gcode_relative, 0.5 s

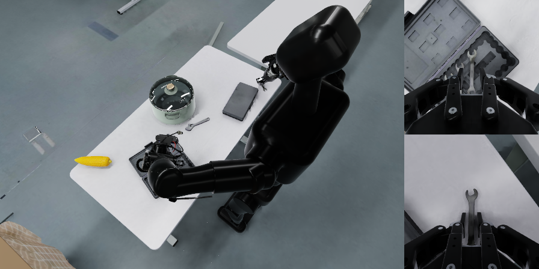R 345 -482 16, 36 -20 -91, -48 -88 0, 20. L 355 279 87, 16 -23 -96, -84 -54 -1, 32. Camera -53 507 1113, 34 -37 -86, -75 -66 -1

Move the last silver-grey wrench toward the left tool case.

T1 G91 G1 X0.0 Y0.9 Z48.7 A0.0 B0.1 C0.0 S0.0
T2 G91 G1 X0.0 Y0.0 Z0.0 A0.0 B0.0 C0.0 S33.0
